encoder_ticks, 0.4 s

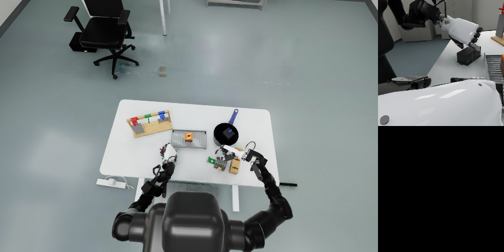R joints 31 -41 51 74 -59 39 1, 387 -156 90, -33 93 -14, 94 31 -16, 28, tips -54 113 197, -55 177 187, -63 128 153, -84 130 144, -104 131 134. L joints -7 -7 -60 -101 -133 -46 -21, 409 166 -6, 16 26 -95, 85 -52 0, 72, tips 39 105 194, 39 198 188, 56 130 159, 76 134 150, 96 137 141. Camera 67 10 1147, 43 2 -90, 7 -100 2
2404,1579,2628,2895,1381,2495,2062,28,-54,113,197,-55,177,187,-63,128,153,-84,130,144,-104,131,134,1972,1971,1360,893,540,1521,1808,72,39,105,194,39,198,188,56,130,159,76,134,150,96,137,141

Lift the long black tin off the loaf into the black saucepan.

2404,1579,2628,2895,1381,2495,2062,32,-54,114,196,-55,177,187,-63,128,153,-84,130,144,-104,131,134,1978,1967,1360,907,540,1531,1819,30,39,117,193,42,189,193,56,130,159,76,134,150,96,137,141
